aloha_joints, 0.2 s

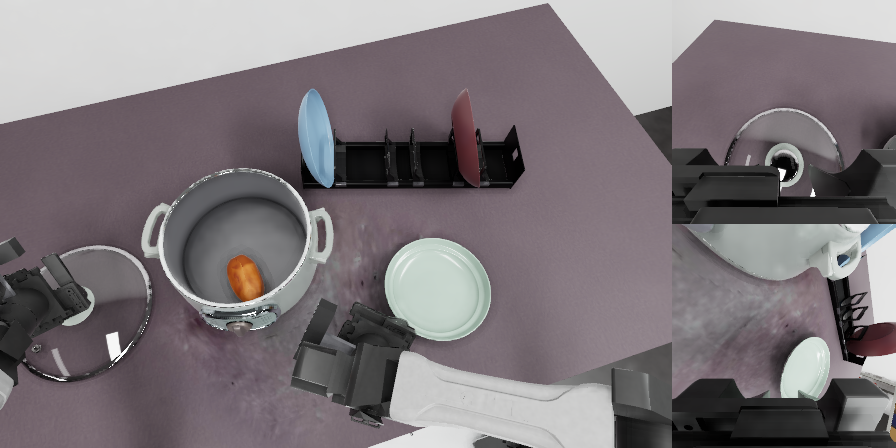R joints 58 98 66 -55 38 10, 225 -135 83, 54 -30 -79, 54 -59 60, 43. L joints 12 104 70 -13 0 0, 444 395 76, 66 13 -73, 20 -98 0, 74. Camera 140 -1 776, 40 -13 -91, -30 -95 0
[0.210, 1.812, 1.223, -0.235, 0.003, 0.001, 1.00, 1.007, 1.712, 1.151, -0.965, 0.666, 0.182, 0.58]

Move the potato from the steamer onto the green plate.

[0.212, 1.698, 1.246, -0.377, 0.001, -0.007, 1.00, 0.924, 1.760, 1.405, -1.047, 0.521, 0.218, 0.72]
